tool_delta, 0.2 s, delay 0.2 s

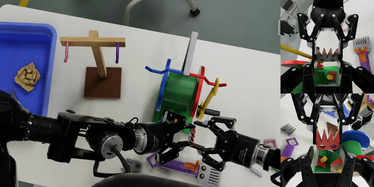R 148 872 216, -83 38 41, 16 -55 82, 61. L 129 856 210, 82 54 20, -16 53 -83, 46. Camera 1034, 0 93 36, 100 0 0

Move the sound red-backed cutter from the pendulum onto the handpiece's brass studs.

R500500503500499500501 L500500500500500500455
